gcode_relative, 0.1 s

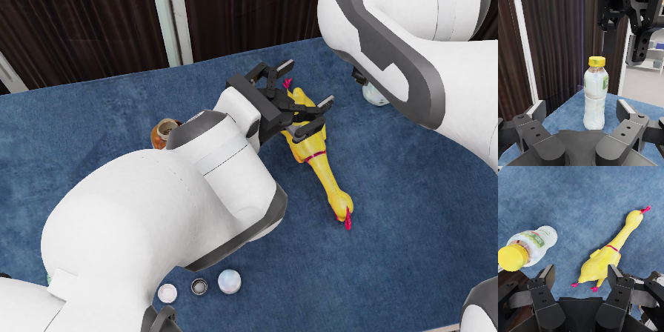R 618 -267 252, 0 -1 -100, -76 64 -1, 64. L 624 -170 198, 54 -82 -20, -83 -56 1, 85. Camera 153 3 1038, 37 -6 -93, -15 -99 0

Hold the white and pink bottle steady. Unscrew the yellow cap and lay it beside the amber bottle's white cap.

T1 G91 G1 X8.1 Y-8.3 Z1.9 A-0.1 B-0.2 C-0.7 S64.2
T2 G91 G1 X2.9 Y-13.4 Z-4.9 A-0.5 B-0.4 C0.1 S85.0
